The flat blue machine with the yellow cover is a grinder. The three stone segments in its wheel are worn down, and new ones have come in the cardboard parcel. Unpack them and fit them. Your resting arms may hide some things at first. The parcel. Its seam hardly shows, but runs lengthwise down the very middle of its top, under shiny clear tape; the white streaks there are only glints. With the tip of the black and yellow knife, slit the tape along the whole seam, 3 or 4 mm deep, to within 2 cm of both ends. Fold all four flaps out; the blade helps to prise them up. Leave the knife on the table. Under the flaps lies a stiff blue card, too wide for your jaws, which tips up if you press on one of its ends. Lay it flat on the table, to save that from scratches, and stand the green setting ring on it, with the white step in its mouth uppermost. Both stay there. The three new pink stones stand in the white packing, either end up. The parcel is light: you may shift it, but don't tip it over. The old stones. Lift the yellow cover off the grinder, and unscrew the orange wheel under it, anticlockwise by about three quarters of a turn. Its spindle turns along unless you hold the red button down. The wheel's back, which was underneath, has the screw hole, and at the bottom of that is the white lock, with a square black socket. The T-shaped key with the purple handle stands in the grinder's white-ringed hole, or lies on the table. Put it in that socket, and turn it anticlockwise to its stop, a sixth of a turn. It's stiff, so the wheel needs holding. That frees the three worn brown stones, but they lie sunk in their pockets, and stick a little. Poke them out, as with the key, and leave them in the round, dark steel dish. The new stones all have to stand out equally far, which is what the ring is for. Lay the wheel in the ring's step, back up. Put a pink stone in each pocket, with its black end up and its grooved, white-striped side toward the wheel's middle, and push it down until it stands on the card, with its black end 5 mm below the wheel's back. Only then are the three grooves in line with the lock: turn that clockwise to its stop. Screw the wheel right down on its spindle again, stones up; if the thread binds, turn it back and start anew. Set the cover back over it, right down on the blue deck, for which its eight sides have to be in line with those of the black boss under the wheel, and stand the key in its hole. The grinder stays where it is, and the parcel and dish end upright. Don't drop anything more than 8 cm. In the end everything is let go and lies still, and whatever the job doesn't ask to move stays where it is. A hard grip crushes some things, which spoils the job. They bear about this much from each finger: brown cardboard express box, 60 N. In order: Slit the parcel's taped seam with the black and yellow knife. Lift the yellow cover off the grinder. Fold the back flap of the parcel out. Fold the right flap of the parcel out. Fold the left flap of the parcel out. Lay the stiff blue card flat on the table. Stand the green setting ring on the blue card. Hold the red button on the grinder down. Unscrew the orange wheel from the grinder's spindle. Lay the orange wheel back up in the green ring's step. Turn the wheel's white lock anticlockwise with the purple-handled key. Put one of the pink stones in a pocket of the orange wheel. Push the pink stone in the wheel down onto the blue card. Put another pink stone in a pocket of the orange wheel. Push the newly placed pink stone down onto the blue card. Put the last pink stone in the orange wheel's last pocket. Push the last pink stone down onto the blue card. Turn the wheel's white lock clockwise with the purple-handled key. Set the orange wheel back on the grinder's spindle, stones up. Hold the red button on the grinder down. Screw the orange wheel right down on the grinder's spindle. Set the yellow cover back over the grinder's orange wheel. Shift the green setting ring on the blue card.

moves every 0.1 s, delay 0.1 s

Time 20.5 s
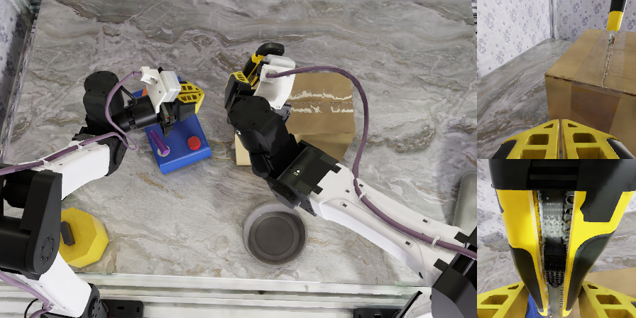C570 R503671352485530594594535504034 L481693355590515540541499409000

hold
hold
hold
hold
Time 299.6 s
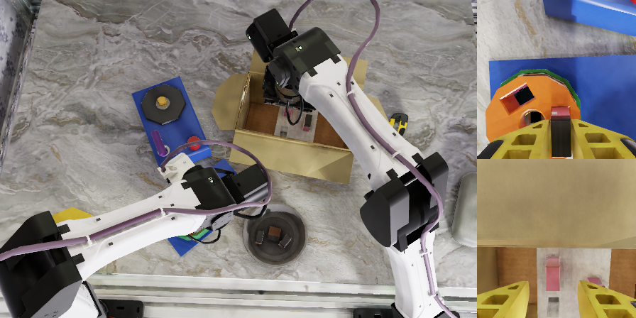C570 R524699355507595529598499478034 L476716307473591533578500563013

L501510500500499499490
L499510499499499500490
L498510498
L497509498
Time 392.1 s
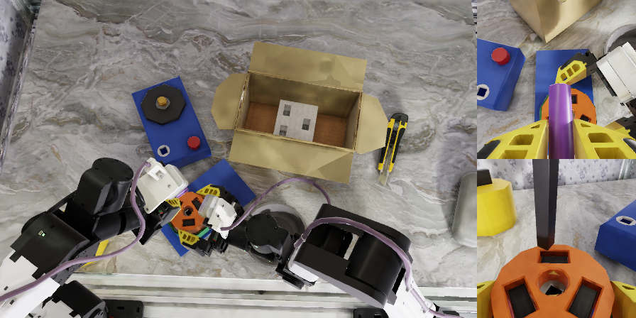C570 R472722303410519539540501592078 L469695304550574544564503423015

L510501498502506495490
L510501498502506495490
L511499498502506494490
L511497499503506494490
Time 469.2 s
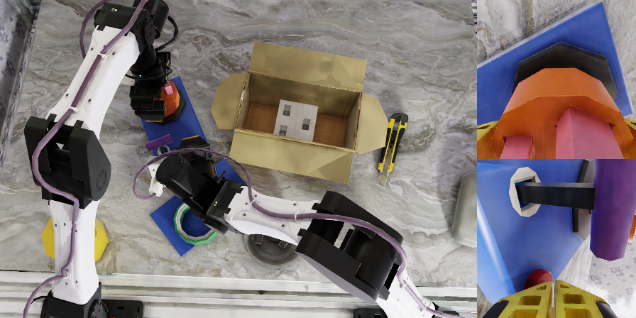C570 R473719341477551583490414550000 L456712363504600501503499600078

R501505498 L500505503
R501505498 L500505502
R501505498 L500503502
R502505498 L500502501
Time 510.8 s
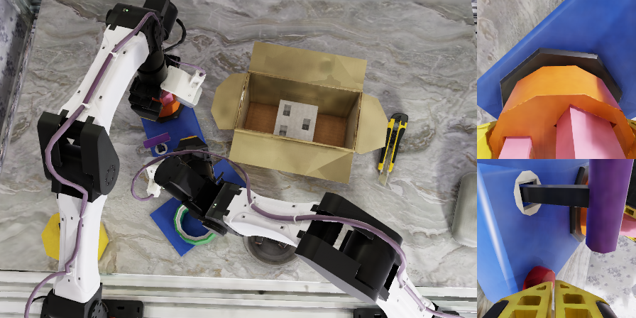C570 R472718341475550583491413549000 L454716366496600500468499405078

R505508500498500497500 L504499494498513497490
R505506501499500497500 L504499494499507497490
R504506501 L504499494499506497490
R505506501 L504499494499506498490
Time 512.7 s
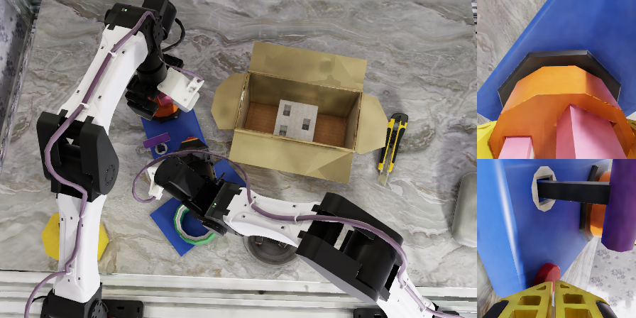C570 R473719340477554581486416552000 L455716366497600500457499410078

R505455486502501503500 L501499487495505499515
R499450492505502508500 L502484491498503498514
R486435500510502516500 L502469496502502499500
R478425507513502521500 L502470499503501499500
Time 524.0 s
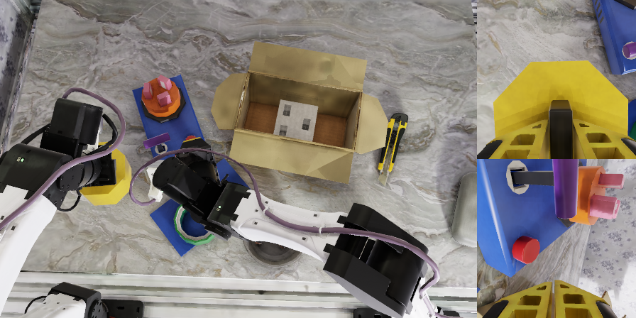C570 R475708336477553582487415551000 L434691320488592538599510509014

L513472536497519508490
L510478529495517507490
L510482530495516505490
L511484531495515503490
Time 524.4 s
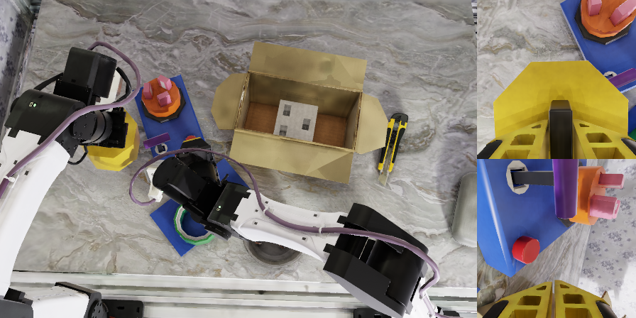C570 R475708336477553582487415551000 L439683334488592538598516492014

L512485531495515501490
L516487532496515498490
L517489532497514496490
L517490532498514494490
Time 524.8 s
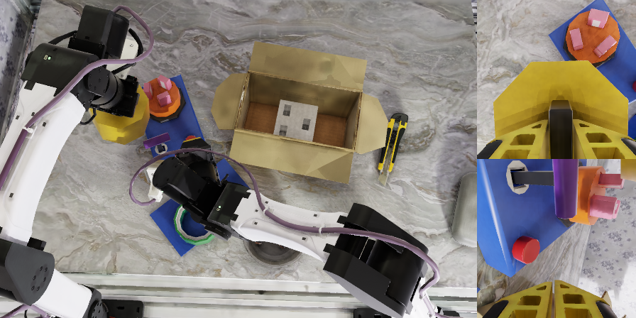C570 R475708336477553582487415551000 L444680347491593536596517479014

L513491522498511494490
L516492522500511492490
L519491524501511490490
L524490531503513488490
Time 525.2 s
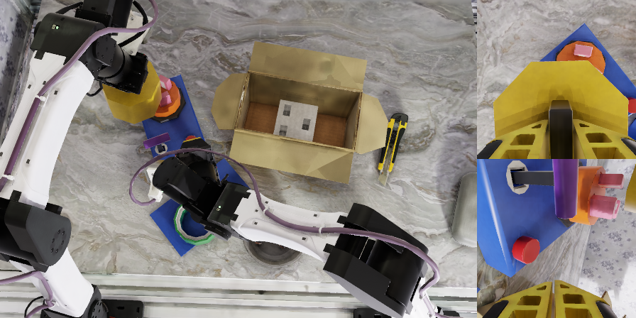C570 R475708336477553582487415551000 L449679358499593536595513470014

L519492523503510490490
L515501513501509491490
L513507507500508492490
L510504506501506493490
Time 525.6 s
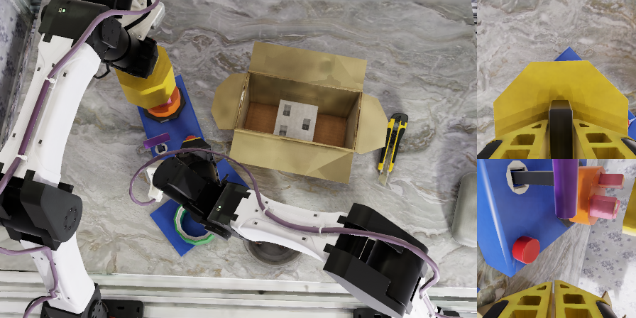C570 R475708336477553582487415551000 L454680365509593537593506463014

L508503506501505495490
L506502505501504496490
L504500505502503496490
L505503508504503496490
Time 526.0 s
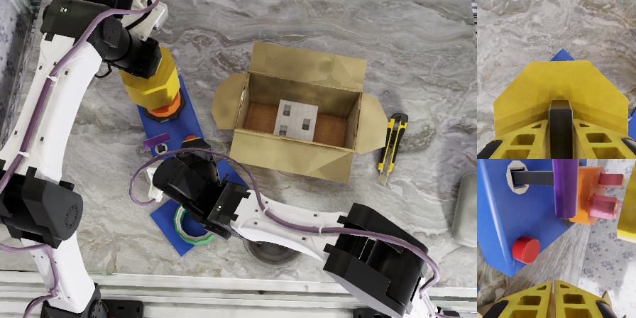C570 R475708336477553582487415551000 L455681365512593535592503461014

L505508512506502496490
L504512510506502497490
L504509508506502497490
L503504506507502497490
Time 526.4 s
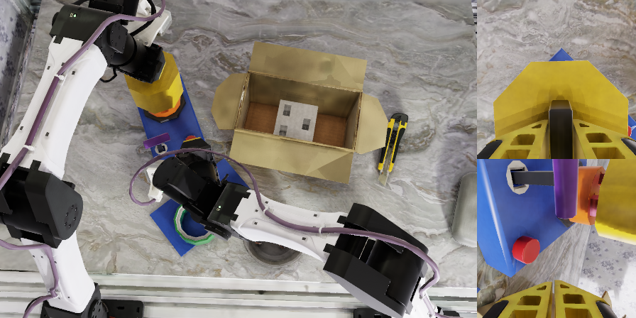C570 R475708336477553582487415551000 L455689366512593534592502460014

L503499505508502497490
L503497504508501497490
L503492504508501496490
L503485504509501496490
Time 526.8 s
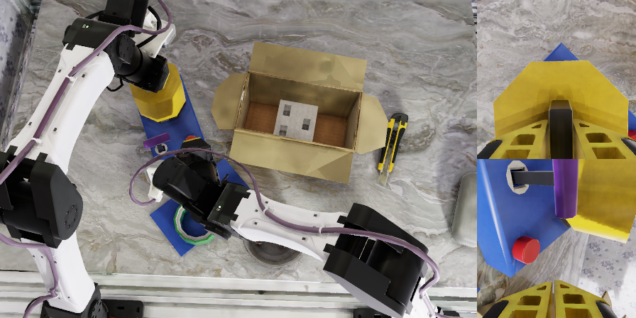C570 R475708336477553582487415551000 L455698366512594532592502460014

L503482503509501496490
L502481500508501497490
L501482499507501497490
L500484498506501498490
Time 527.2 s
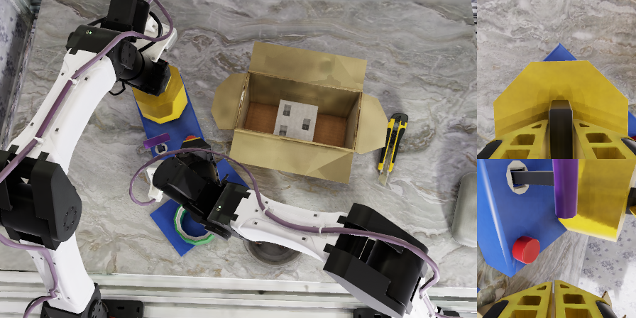C570 R475708336477553582487415551000 L456700367513593533592501460014

L500486498505501498490
L500486497504501498490
L500486497504501498490
L500486497504501498490
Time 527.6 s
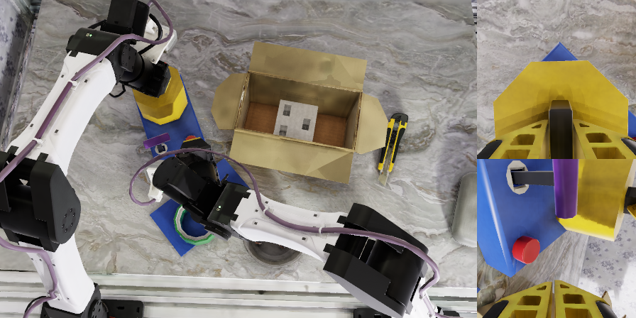C570 R475708336477553582487415551000 L456701366513593534592501460014

L500486497504501498490
L500486498504501498490
L500486498504501498490
L500486498503501498490
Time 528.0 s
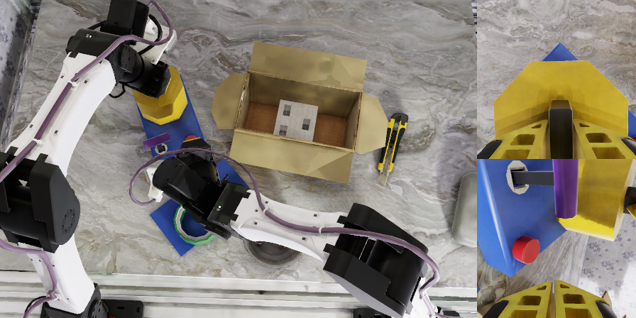C570 R475708336477553582487415551000 L456701366513593534592501460014

L501486498503501498490
L501487499503501499490
L501490499
L501495499
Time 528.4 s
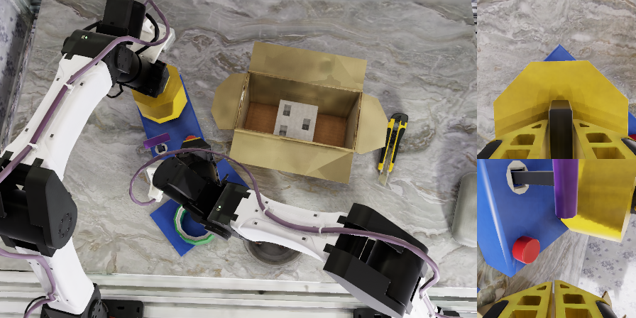C570 R475708336477553582487415551000 L455698366515592536591501459014

hold
L501502500
L501502500
L501502500
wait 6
L500503500
L500504500
L500506500
L500507500
L499509500
L500510500
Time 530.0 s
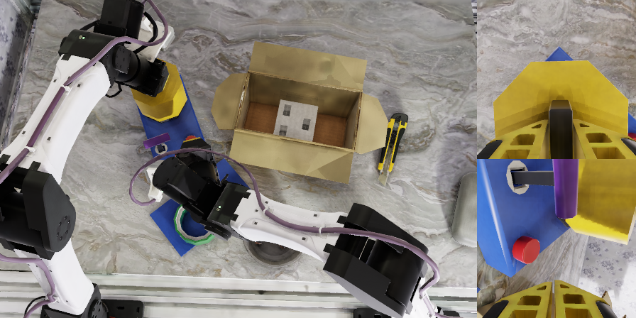C570 R475708336477553582487415551000 L456697366515592537591501459014

L500510501
L500509502
L500509504
L501509504
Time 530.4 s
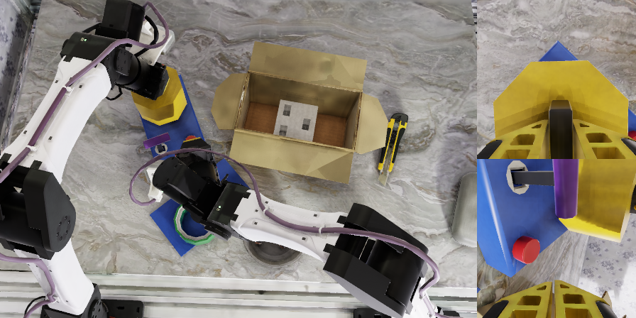C570 R475708336477553582487415551000 L455699365515592535591501459014

L501506504
L501506504
L500505503
L500505502
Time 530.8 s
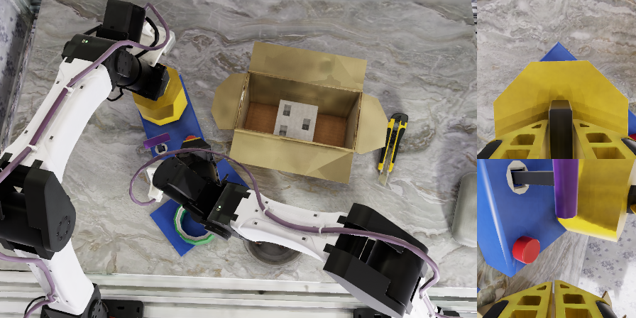C570 R475708336477553582487415551000 L455700365515592536591501459014

L500504502
L500504502
L500503502
L500502502
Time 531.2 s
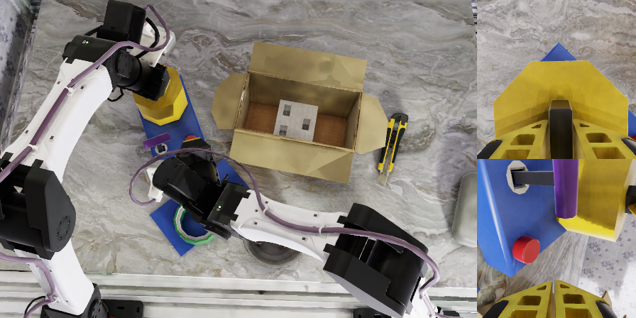C570 R475708336477553582487415551000 L455701365515592536591501459014

L500502501
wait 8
R509488498498505501514 L500501501500500500514
R518476495497510503508 L500501501500500500506
R525465493497513504505 L500501501500500500505
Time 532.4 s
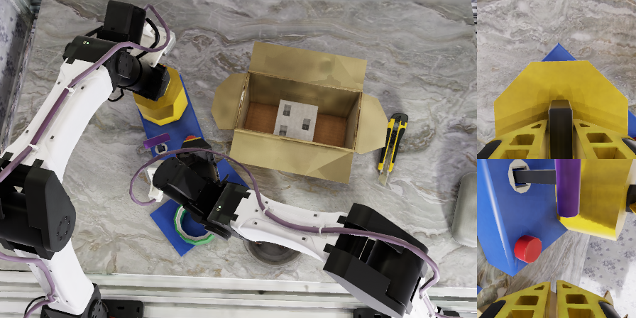C570 R476710335479555581487416553006 L456701366515592537591501459019

R529448496498516507500 L499502494497500500517
R530433500500519511506 L498504489494500501519
R527433503502518512506 L497505487493500501511
R531442506501519512509 L499491490495500501500
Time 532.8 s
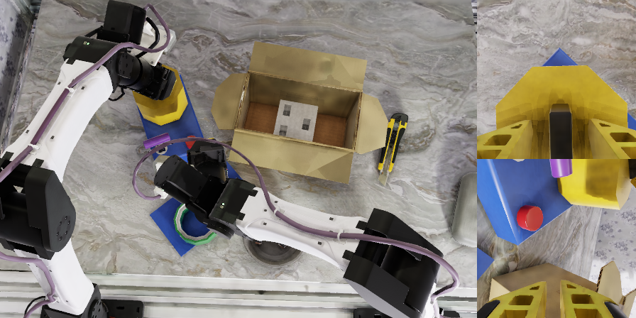C570 R483703333486559580497420559010 L456701367516591538591502459039

R535453508499519510506 L499476494497500500500
R536460511499518509500 L500465498499500500500
R543459517498520511505 L492459493502496500500
R547458520497522514505 L483464482503492500500
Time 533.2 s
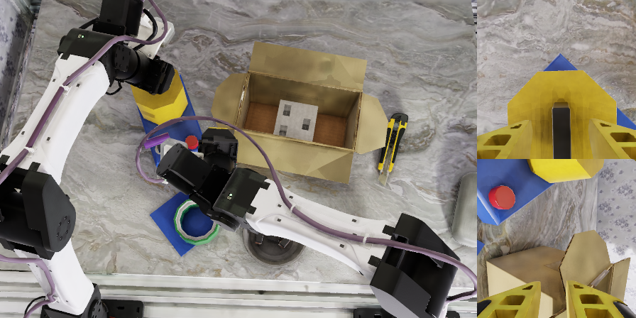C570 R490695334493561579513422562018 L456694368516590541591502459039

R538461516499518512500 L481477476500492500500
R535465515498516512506 L473474470503489500507
R532471512497513513505 L467474467505486500507
R531472512497513514500 L465477466506485500500
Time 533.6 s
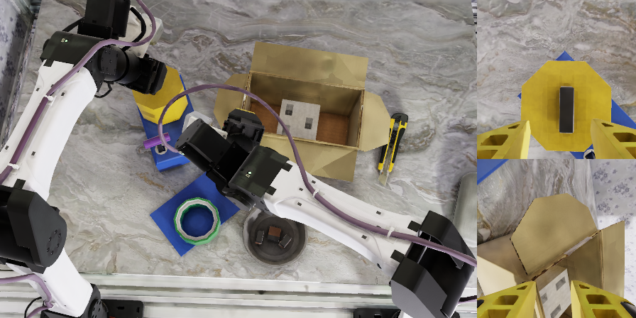C570 R500691339502564577530426560025 L452689363515589543593501464043

R534470513497514515506 L464476468508484501505
R533470512498513516506 L465476471509484501500
R532471511498513516500 L464478469508483501500
R523473508500509513500 L472482479506487501500
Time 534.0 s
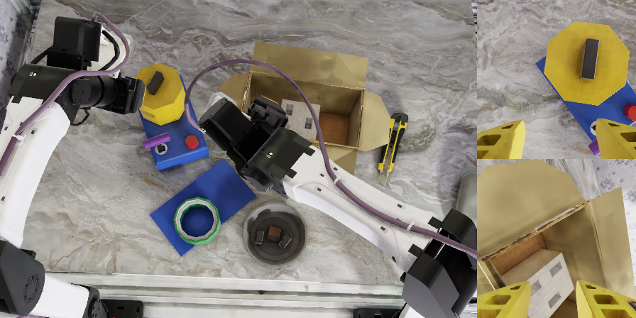C570 R510689343505568573546433559032 L442685352509587549597502477049

R525475505500509513505 L472482478506487501500
R527476503499510513505 L471484475506486501500
R534477504499512515500 L466485467506484501500
R541478500499514515506 L463479465508483501508
